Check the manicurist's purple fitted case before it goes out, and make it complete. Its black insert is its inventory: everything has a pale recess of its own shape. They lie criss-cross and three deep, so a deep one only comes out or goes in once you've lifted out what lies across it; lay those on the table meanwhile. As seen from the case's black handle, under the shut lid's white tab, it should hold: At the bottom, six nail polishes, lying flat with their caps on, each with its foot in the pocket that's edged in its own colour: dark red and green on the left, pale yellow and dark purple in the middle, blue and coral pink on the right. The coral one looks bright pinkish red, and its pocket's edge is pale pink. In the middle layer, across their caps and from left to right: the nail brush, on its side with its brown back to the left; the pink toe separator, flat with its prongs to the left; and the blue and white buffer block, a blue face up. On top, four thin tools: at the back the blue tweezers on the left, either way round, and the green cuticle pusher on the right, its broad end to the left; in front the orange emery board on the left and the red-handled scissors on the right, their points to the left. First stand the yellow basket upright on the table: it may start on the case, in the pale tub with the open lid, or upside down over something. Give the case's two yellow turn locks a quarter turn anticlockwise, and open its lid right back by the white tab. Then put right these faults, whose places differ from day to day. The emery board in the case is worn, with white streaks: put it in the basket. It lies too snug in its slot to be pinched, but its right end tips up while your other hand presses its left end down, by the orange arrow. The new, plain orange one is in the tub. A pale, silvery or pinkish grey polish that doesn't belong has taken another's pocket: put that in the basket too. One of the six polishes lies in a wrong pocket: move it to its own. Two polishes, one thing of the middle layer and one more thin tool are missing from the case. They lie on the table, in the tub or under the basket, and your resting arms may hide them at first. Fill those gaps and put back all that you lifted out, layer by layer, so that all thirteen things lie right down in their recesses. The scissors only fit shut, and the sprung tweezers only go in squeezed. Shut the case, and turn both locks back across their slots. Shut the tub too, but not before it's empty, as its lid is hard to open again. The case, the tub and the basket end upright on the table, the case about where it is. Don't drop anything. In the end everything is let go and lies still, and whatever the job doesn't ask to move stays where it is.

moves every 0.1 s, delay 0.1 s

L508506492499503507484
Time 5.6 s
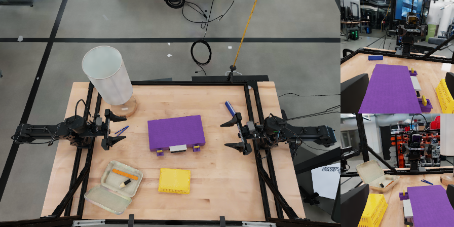C566 R554713319401496490490507599080 L450717331600500508508489401080

L516513485497506514484
L519514481496507517504
L519514481496507517513
L519514480496507517509
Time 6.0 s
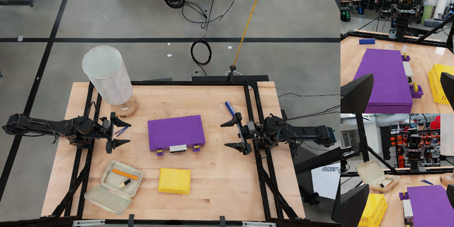C566 R554713319401496490490507599080 L456723324597522499502486401077

L520514481496507517500
L520514480496507517500
L519514480497507517500
L518515480497506517500
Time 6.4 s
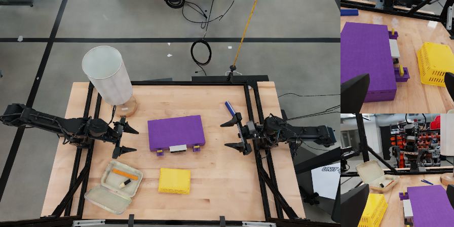C566 R554713319401496490490507599080 L464731316588546488497481402078

L519514480497506517500
L519514481496506518500
L519514481496507518500
L518514481497506518500
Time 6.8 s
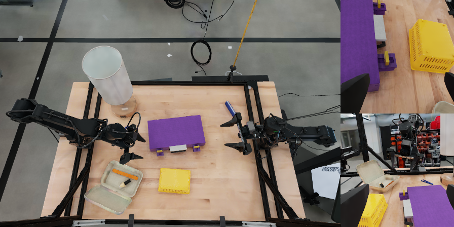C566 R554713319401496490490507599080 L470737309572566479494476403078

L518514480497506517500
L518514480497506518500
L519514480497506518500
L518513481497506518500
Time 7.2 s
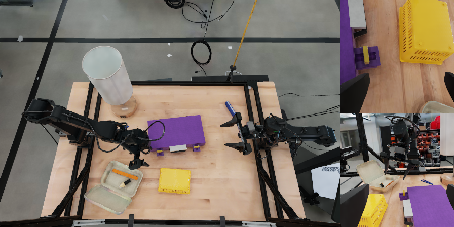C566 R554713319401496490490507599080 L477743301551581472494470405078

L518513480497506517500
L511508488499503510500
L510507490499503509500
L510508489499503511500
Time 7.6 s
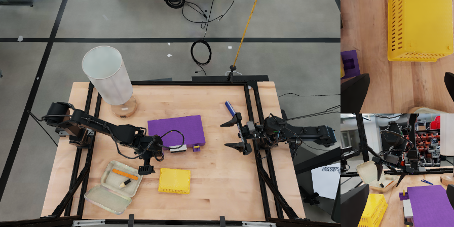C566 R554713319401496490490507599080 L482747295535588467495467406078

L512507488499504511500
L507504493499502506500
L506503494499502505500
L506504494499502505500
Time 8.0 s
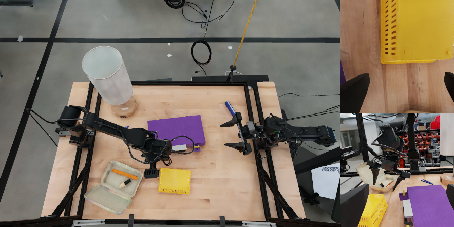C566 R554713319401496490490507599080 L485750292523591465495465406078

L506504494499502505500
L505503495500501504500
L504502496500501504500
L504501496500501503500
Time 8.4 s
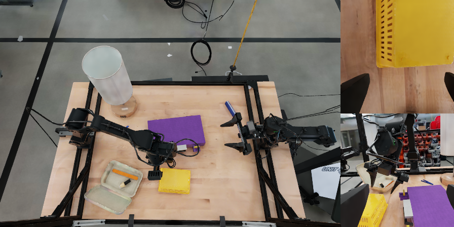C566 R554713319401496490490507599080 L487752290516592464496465407078

L503501496500501503500
L504501496499501503500
L503501496499501503500
L502501498
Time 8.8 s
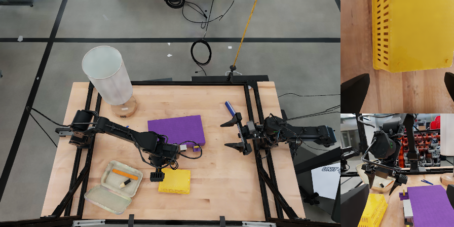C566 R554713319401496490490507599080 L488752288511592463497463407078

hold
hold
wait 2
L502500501500502499500
L503501502
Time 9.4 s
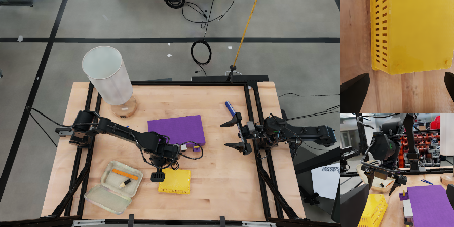C566 R554713319401496490490507599080 L489753288511592463496463407078

L503503502500503500500
L502502502500503500500
L502502502500503500500
L502502503500503500500
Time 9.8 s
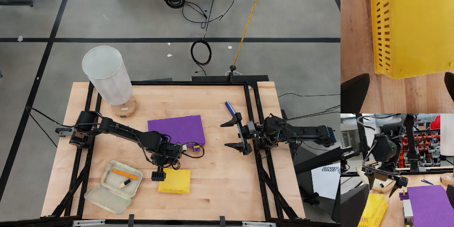C566 R554713319401496490490507599080 L490753289510592463492463407078

L503503503501503500500
L502503502
L501503501500502500500
L501504501
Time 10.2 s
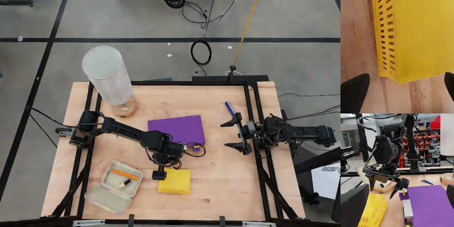C566 R554713319401496490490507599080 L490755290508592463489464407078

L501505500
L500504500
L500504500
L500505500
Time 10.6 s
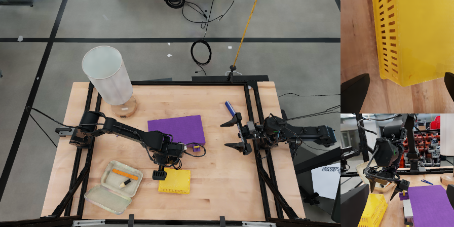C566 R554713319401496490490507599080 L491756290508592463488464408078

L500504500
L499504500
L500503500
L500504500
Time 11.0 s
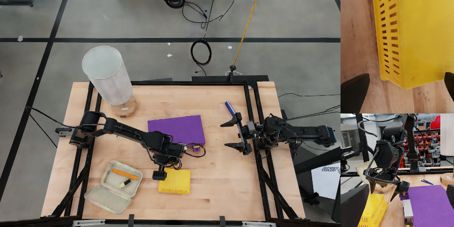C566 R554713319401496490490507599080 L491757290508592462488463408078

L500500500
L500500500
hold
hold
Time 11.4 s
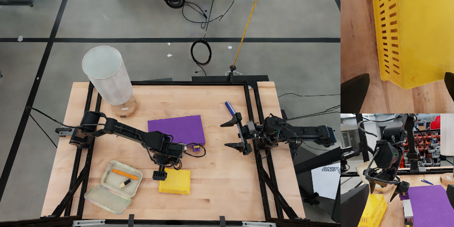C566 R554713319401496490490507599080 L491757290508592462488463408078

hold
L499502500
L500502500
L496503500
L494503500
L491502501500500497500
L489502501500500494500
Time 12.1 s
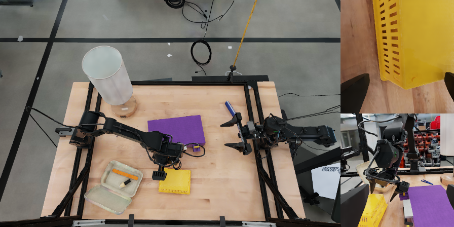C566 R554713319401496490490507599080 L490757290510592461488463408078

L489502501499500487500
L490502501499500483500
L491503501499500481500
L491504501499500481500
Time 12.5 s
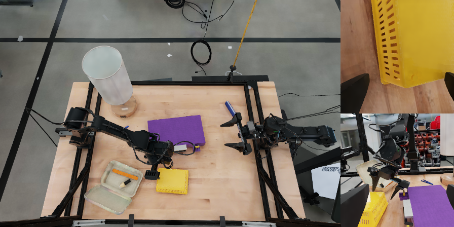C566 R554713319401496490490507599080 L485758291532586460478466409078

L490507501499500487500
L491507501499500492500
L491508501499500496500
L490510501
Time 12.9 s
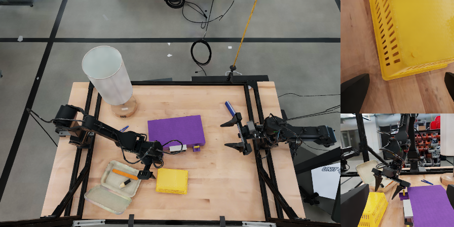C566 R554713319401496490490507599080 L483760291542581459474467409078

L488509502
L485509502
L483508502501499503500
L482507502500499503500
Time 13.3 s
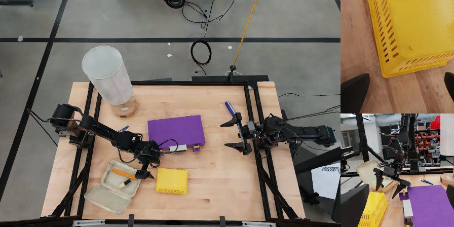C566 R554713319401496490490507599080 L481760291546579459472469409078

L482507502500500503500
L487504501
L492501500
L495499499
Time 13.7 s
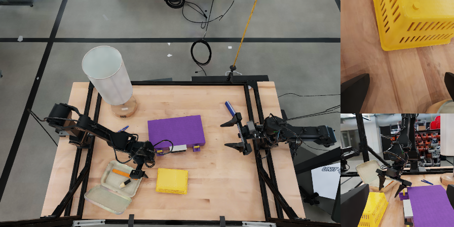C566 R554713319401496490490507599080 L474763292541582460475468409078

L496500500
L496499501
L495500501
L495500500
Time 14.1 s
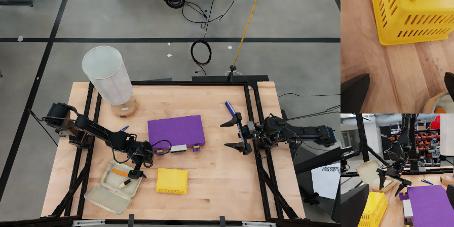C566 R554713319401496490490507599080 L472763292541582459474468409078

L495499500
L496499500
hold
hold
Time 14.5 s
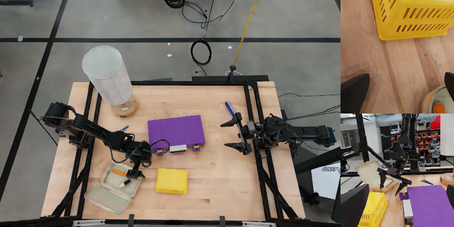C566 R554713319401496490490507599080 L471763292541581459475468409078

hold
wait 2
R494505496506500496484 L500485500
R489510491511499492484 L499470500
R490508492511500494490 L500472500
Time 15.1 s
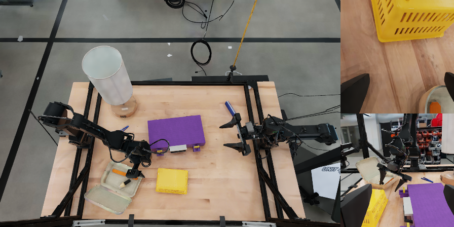C566 R552715317401502489489500599065 L470757292541582459475468409078

R489510492511499493512 L499484499506496503460
R486513489514498490513 L497492499513493506460
R483513488517497489508 L497491498516491506469
R483514487517497490500 L497492499516491506488
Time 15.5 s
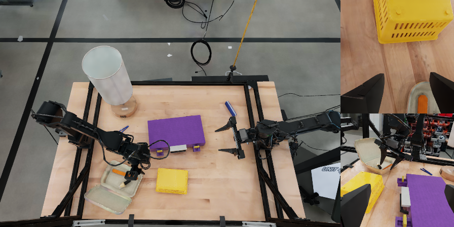C566 R547720313402517489486484598077 L469752292539589475483480404038

R484514488516496490500 L497492498516491506500
R484514487516495489500 L496492498516492506500
R484515488516495489500 L496492498516492506500
R484515487515494489500 L497492499516491506500
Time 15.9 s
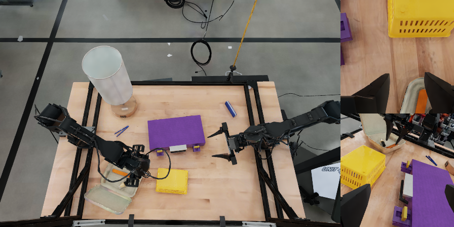C566 R541727308408536488475465590077 L468749291533595500494502400034

R484514488515493489500 L497492499517491506500
R484515488515492489500 L496491498517491506500
R484515488515492489500 L496491498517491506500
R484515487514491489500 L496491498516491505500
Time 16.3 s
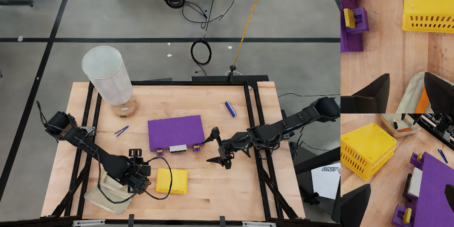C566 R534733304416553488460453579077 L466745290524593527504527404034

R484514487514491489500 L496491498516492505500
R484514487514490489500 L496492498517492506500
R485514487513489489500 L498495499505474494500
R484514487512489489500 L499498500494456480500
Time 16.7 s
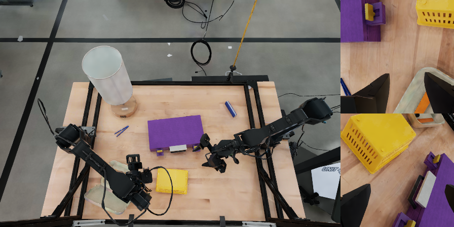C566 R528739299427567489442447562077 L464741290514586548519546413034

R484514487512489490500 L501500500489447472500
R484514487512488490500 L500499500490448472500
R485514488511488489500 L500500500490449473500
R485514488510487489500 L500500500490449474500
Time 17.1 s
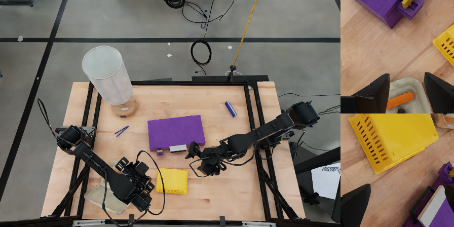C566 R522744294440579489425449542077 L464742289515587548586512450034

R491508492506492493500 L500500500494469484500
R492507493505493494500 L500500500498489495500
R491508493505492493500
R490509493506492493500
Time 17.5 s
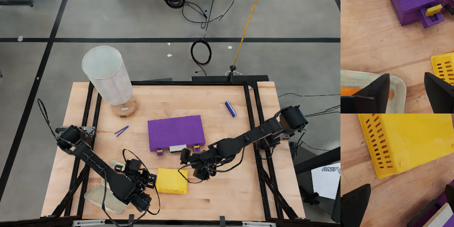C566 R518748291450586490416455529077 L464742289515587548597497475034

R495505495504495496500
R495504496502496497500
R495505496502496497500
R495504497502496497500
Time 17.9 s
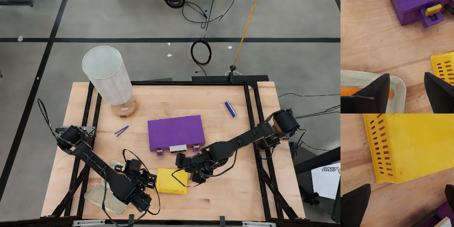C566 R516750289456589490411459521077 L464742289515587547597497475034

R496504498502496497500
R497503497502497497500
R497503497502497497500
R497503497502497498500
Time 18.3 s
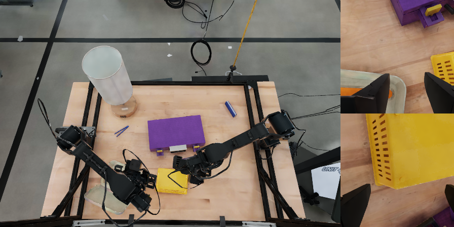C566 R514752288461591491409462515077 L464742289515587547597497475034

R496503498502497498500
R498503499
hold
hold
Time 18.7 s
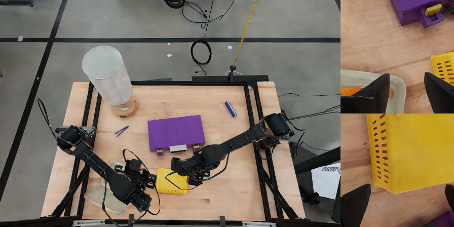C566 R514752287462592491408463512077 L464742289515587547597497475034

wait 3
R499501499
R497503499499500500500
R496503498
R498503499499501501500
R499503499
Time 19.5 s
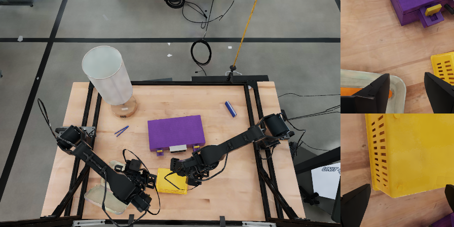C566 R513753287462592490408463513077 L464742289515587547597497475034

R500505500
R500505500
R500504501
R500504500
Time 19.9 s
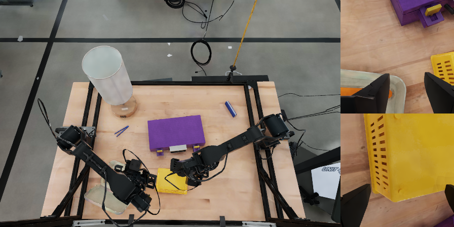C566 R513755286462592490408463513077 L464742289515587547597497475034

R500504500
R500504500
R500504500
R500504500
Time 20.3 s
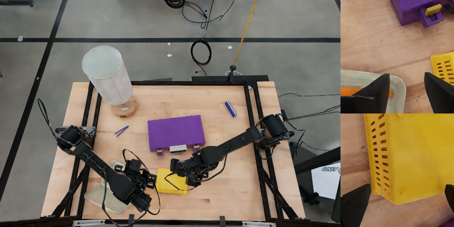C566 R512756286461592490408463513077 L464742289515587547597497475034

R501504500
R501505500
R500500500
R500500500500500500500
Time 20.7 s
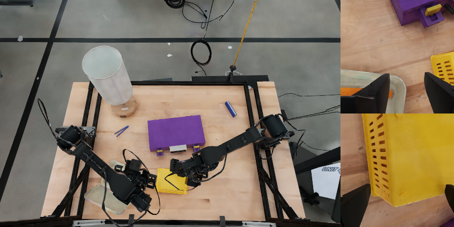C566 R512756286461591490408462513077 L464742289515587547597497475034

hold
hold
R501502500
R501502500
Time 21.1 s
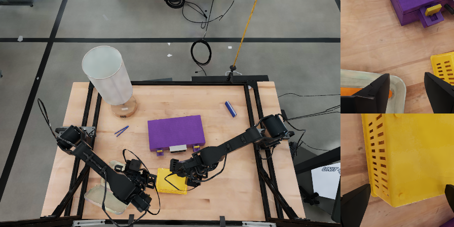C566 R512756286460591490409462513077 L464742289515587547597497475034

R501502500
R500503501501500499500
R501503503
R501503505501500498500
R501503507499500498500
R501502508498501499500
R502502507497500500500
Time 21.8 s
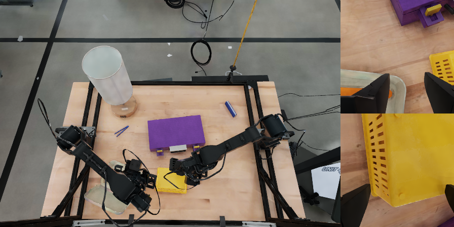C566 R511756288461591488408463513077 L464742289515587547597497475034

R503503505
R502503505496500499500
R502502504492500499500
R502503506489500500500
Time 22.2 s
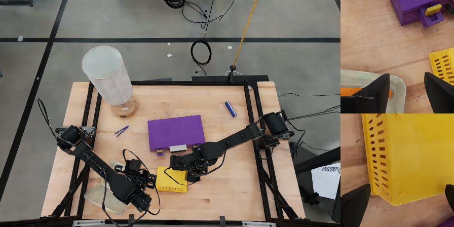C566 R512756290460590482409463516077 L464742289515587547597497475034

R502502505491500500500
R503503503496500499500
R502503501
R502503501
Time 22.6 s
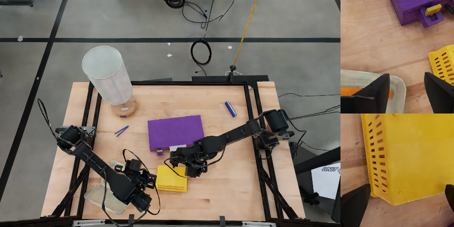C566 R511756290459588474409463519077 L464742289515587547597497475034

R502503502
R502503501
R502503501
R502503501
R502503501
R503503505
R503503510
R502503511493500500500
R503504510487500500500
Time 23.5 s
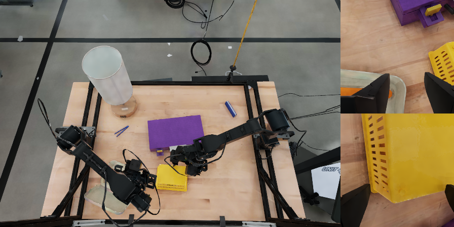C566 R512756293459587472409464520077 L464742289515587547597497475034

R503506509485500500500
R503508509487500500500
R503510508492500499500
R503511509
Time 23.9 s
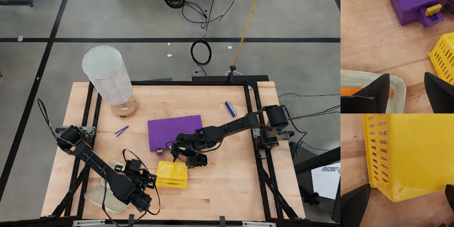C566 R512757297457579456410466527077 L464742289515587547597497475034

R503512509
R503512509
R501504509503500500500
R500500511506500500500
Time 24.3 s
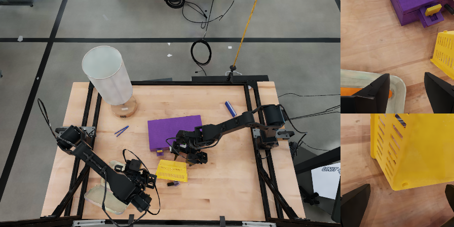C566 R514761301460582459409469527077 L464742289515587547597497475034

R501495512508500500500
R501488511507500500500
R501484510505500500500
R500483509504500500500
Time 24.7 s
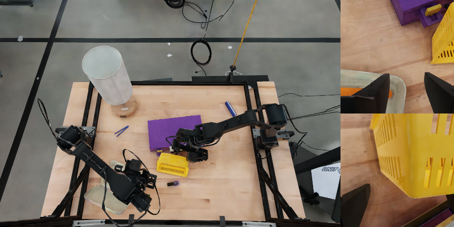C566 R514757305460585466409467524077 L464742289515587547597497475034

R501483508503500500500
R501482507503500500500
R500489505
R499496502
